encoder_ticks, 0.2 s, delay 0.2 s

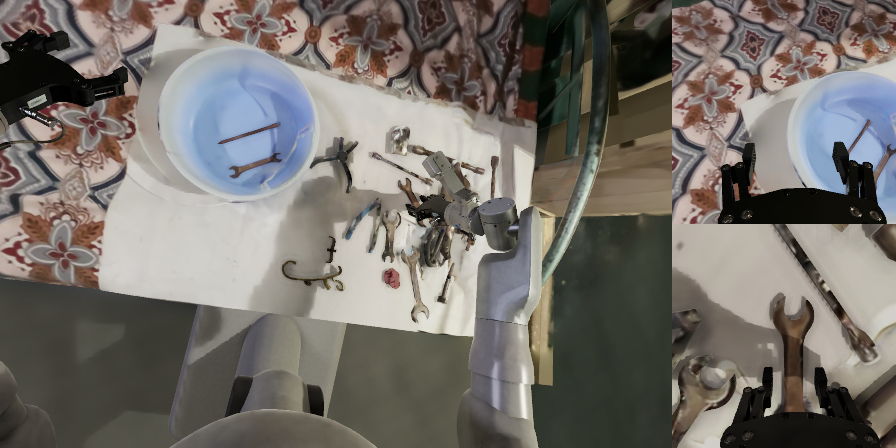R joints 20 17 -13 -60 -37 40 59, 466 -264 15, 20 20 -96, 69 -72 0, 39. L joints 5 18 -23 -115 11 54 -49, 467 354 285, 79 -18 -58, -24 -97 -3, 69. Camera 309 72 713, 7 -19 -98, 24 -95 21
2279,2246,1902,1367,1632,2498,2718,39,2103,2252,1791,743,2177,2659,1485,69

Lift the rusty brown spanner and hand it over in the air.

2276,2247,1902,1358,1630,2503,2723,0,2103,2252,1791,743,2177,2659,1485,69
